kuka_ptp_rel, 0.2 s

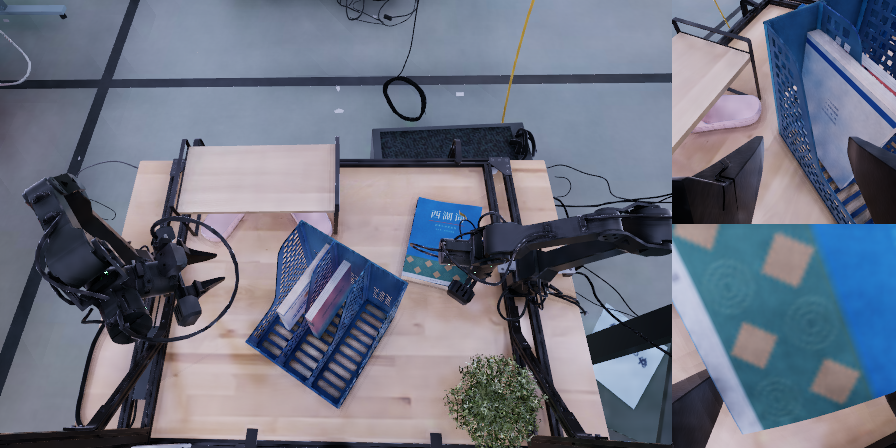R joints -4 63 25 -53 0 33, 9 -330 29, 0 0 -100, 80 -61 0, 79. L joints -46 70 80 -82 -51 -65, -67 217 323, 38 -72 -59, -89 -46 -2, 43. Camera -310 -36 1041, 42 4 -91, 2 -100 -3

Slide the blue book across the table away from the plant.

R: PTP_REL {A1 -2.90, A2 -0.51, A3 -0.40, A4 0.96, A5 0.39, A6 -4.21}
R: GRIP(78.0)
L: GRIP(44.3)
